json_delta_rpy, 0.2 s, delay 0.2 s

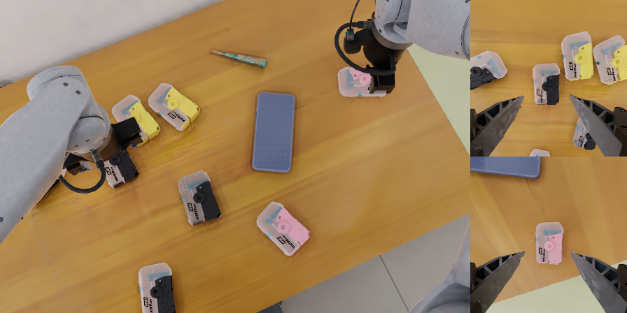R 423 -431 69, 0 1 -100, 92 -40 -1, 77. L 461 73 71, 0 0 -100, 5 -100 0, 78. Camera 143 -25 987, 24 -11 -96, -41 -91 0

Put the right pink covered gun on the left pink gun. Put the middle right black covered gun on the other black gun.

{"right": {"position": {"x": -0.2, "y": -1.0, "z": -7.1}, "rotation": {"roll": 0.0, "pitch": 0.0, "yaw": -0.6}, "grip": 1.00}, "left": {"position": {"x": 1.4, "y": 0.3, "z": -7.3}}}
